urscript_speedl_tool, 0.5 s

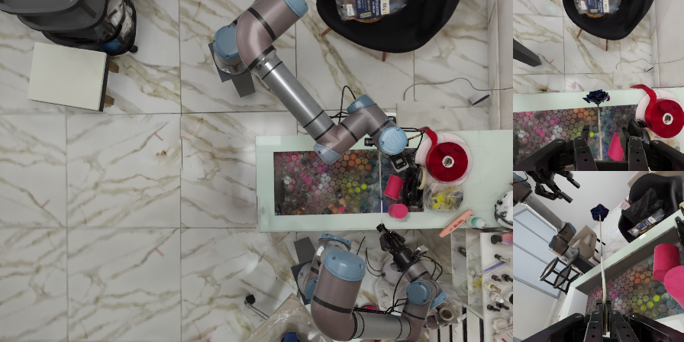R 392 1817 -229, -52 43 74, 70 71 8, 6. L 372 1682 76, 14 99 2, 99 -13 -3, 43. Camera 1981, -4 100 -1, 100 4 0

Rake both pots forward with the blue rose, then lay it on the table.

speedl(in_tool([0.000, 0.000, 0.000, 0.00, 0.00, 0.00]), a=5) # right
rq_move(255) # right
speedl(in_tool([0.105, -0.053, -0.129, 0.17, -0.04, 0.07]), a=5) # left
rq_move(128) # left
